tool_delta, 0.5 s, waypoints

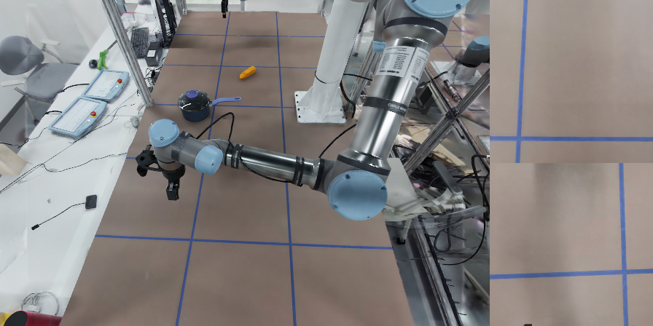R -142 815 1827, -3 100 0, 10 0 100, 88. L -248 785 455, -11 99 5, 3 -5 100, 88. Camera 1015, -1 81 58, 100 1 0

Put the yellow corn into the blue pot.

L568725547504494502500
